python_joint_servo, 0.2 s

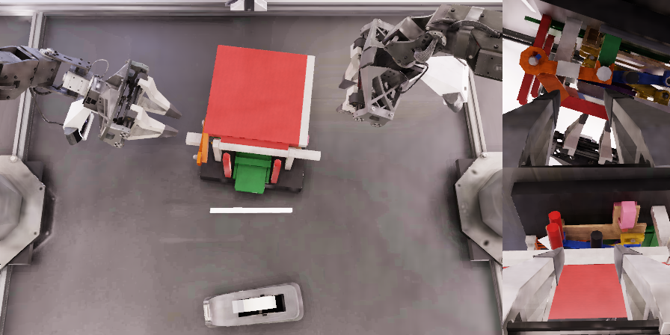R joints -32 -10 31 10 50 152, 157 -145 158, 6 35 -94, -99 16 0, 37. L joints 51 2 55 -92 53 -60, 135 134 97, -23 -86 -46, 95 -8 -31, 31. Camera -161 14 798, 30 -2 -96, -1 -100 1
right.servo_j([-0.559, -0.178, 0.550, 0.168, 0.876, 2.660])
right.gripper.move(0.037)
left.servo_j([0.891, 0.040, 0.957, -1.611, 0.934, -1.043])
left.gripper.move(0.031)

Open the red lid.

left.servo_j([0.966, 0.128, 0.893, -1.599, 1.046, -1.178])
left.gripper.move(0.032)
